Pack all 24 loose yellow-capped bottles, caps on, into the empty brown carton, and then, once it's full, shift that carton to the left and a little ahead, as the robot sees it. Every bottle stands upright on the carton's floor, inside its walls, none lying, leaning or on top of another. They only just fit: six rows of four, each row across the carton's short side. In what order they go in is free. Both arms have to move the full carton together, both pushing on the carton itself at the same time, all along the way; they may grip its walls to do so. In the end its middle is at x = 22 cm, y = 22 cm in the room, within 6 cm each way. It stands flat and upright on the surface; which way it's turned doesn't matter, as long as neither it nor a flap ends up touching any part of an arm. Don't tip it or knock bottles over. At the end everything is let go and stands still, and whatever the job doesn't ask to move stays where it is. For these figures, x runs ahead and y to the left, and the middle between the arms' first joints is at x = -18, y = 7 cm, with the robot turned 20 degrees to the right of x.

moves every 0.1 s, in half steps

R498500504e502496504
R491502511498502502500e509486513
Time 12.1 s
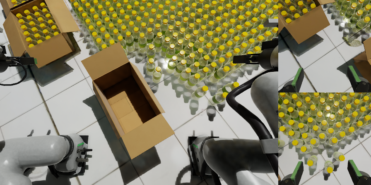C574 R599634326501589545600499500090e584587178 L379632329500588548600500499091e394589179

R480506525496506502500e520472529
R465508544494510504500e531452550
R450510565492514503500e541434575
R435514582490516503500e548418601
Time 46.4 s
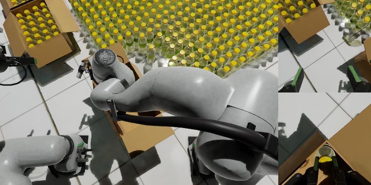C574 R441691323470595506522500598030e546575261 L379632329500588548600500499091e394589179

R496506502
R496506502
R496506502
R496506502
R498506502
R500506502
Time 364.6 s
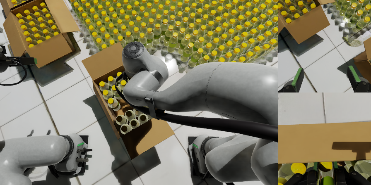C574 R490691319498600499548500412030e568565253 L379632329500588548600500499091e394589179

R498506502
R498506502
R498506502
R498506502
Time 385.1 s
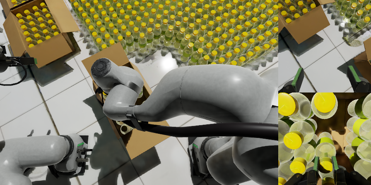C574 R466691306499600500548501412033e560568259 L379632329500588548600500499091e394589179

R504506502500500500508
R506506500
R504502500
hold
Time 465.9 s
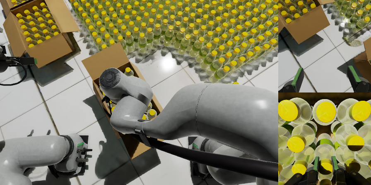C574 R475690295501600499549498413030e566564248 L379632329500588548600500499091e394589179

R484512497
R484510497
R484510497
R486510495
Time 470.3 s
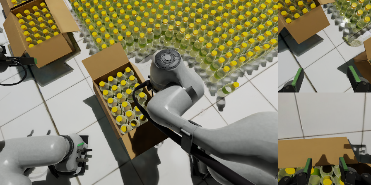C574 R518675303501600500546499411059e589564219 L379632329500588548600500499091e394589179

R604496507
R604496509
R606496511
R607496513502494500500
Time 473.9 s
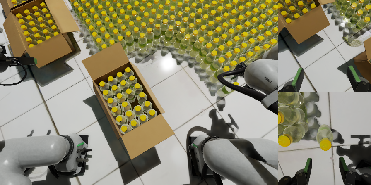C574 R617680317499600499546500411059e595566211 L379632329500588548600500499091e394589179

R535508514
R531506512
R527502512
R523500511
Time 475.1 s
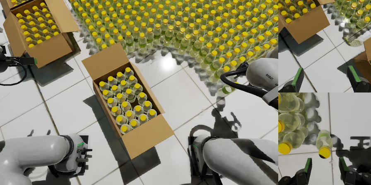C574 R621681319500600500548500412059e594565214 L379632329500588548600500499091e394589179

hold
hold
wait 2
R500514502
R502530504
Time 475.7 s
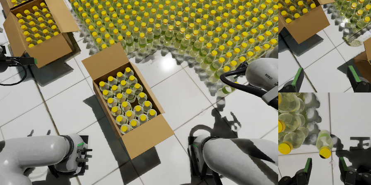C574 R622682319500600500549500413059e594565215 L379632329500588548600500499091e394589179

R500540504
R500546500
R498544498
R498540496
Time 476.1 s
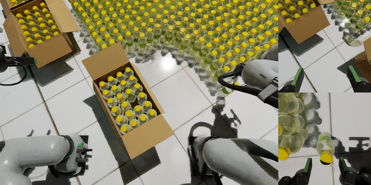C574 R622687320501600499548499412059e594564220 L379632329500588548600500499091e394589179

R496536496
R494532496
R494528494
R494526494
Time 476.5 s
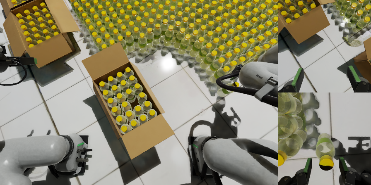C574 R622691320501600499548499412059e594563223 L379632329500588548600500499091e394589179

R492520494
R492514494
R492508496502500504460
R494506496502500504460
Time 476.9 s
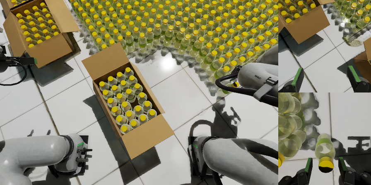C574 R622692319501600499548498412052e594563224 L379632329500588548600500499091e394589179

R494506496502500504460
R492506497502500504460
R492504497502500502462
R490504499502500502470
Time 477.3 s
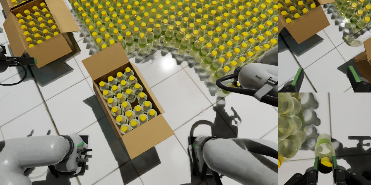C574 R623692319501600499548499412030e594563224 L379632329500588548600500499091e394589179

R490504497502500502470
R490504497502500502470
R490504497
R490504497
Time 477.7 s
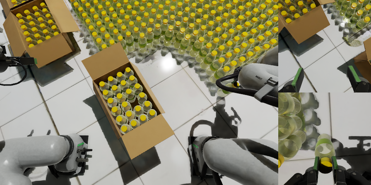C574 R622692319501600500548500412030e594563223 L379632329500588548600500499091e394589179

R490504497
R490504497
R488484497
R484466495
R462442492
R442416490
R409394486
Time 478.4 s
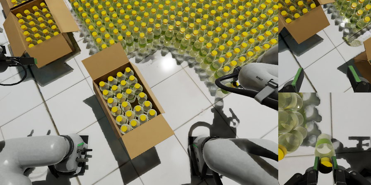C574 R618688319500600499549499413030e594564218 L379632329500588548600500499091e394589179

R385380485
R369374480
R363376475
R366378471
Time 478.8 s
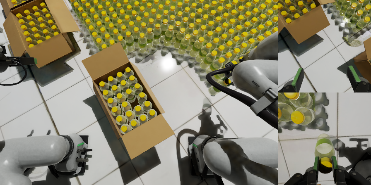C574 R600674317499600500550500413030e594569205 L379632329500588548600500499091e394589179

R368378472
R369376474
R371376476500506498490
R371376476500506498490
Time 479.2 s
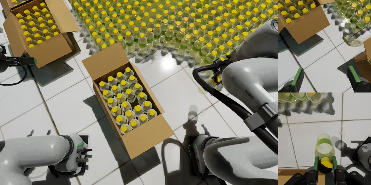C574 R580660314499600501550501414030e595573197 L379632329500588548600500499091e394589179

R371378476498506498490
R371378476498506498490
R371378476498506496490
R369380478498506496490
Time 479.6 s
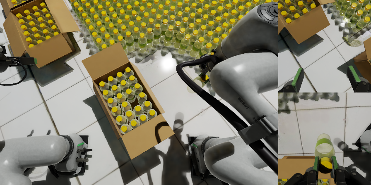C574 R561645311498600502551502414030e597574196 L379632329500588548600500499091e394589179

R367380478496506496490
R379396480494506498490
R393412485494506498490
R401432488494506496490
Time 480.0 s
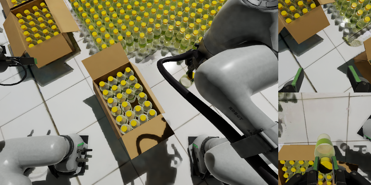C574 R544632309498600503551503414030e596572199 L379632329500588548600500499091e394589179

R403444486494508496490
R399460484494506496490
R395470481494506496490
R395482481494506498490
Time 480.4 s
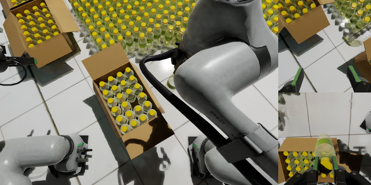C574 R531629307499600502550503414030e593569203 L379632329500588548600500499091e394589179

R393490481494506498490
R393496483494506498490
R391502487496506498490
R388506489498506500490
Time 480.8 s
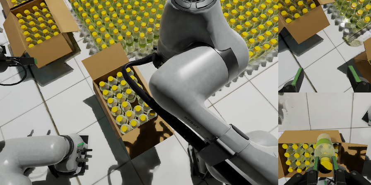C574 R517631305500600500550501414030e590567209 L379632329500588548600500499091e394589179

R388508491
R388510489
R388510489
R393508487
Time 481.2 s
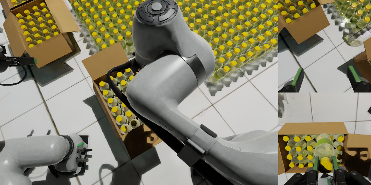C574 R504635303500600501550501413030e586564215 L379632329500588548600500499091e394589179

R401506488
R415502489
R426498491
R438496494
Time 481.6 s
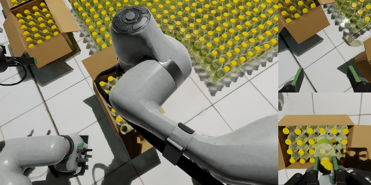C574 R493638302500600500550500413030e582563221 L379632329500588548600500499091e394589179

R446494495
R454494495
R460494493
R464496494
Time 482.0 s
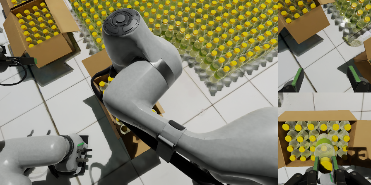C574 R489640301499600499550500413030e580563224 L379632329500588548600500499091e394589179

R468496496
R468498496
R472496496
R476492496
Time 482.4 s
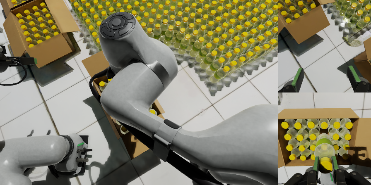C574 R487642301499600499550499413030e579562225 L379632329500588548600500499091e394589179

R480488499
R482484499
R484482499
R486486497
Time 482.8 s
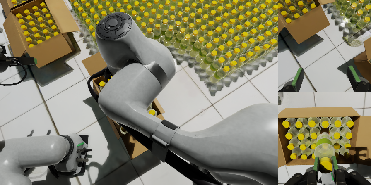C574 R485641301499600500549501413030e579562226 L379632329500588548600500499091e394589179

R492490497
R500496498
R504500498
R506500498
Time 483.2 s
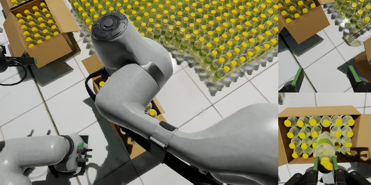C574 R484640301499600500548501412030e578562226 L379632329500588548600500499091e394589179

R506500498
R506500498
R504498500
hold
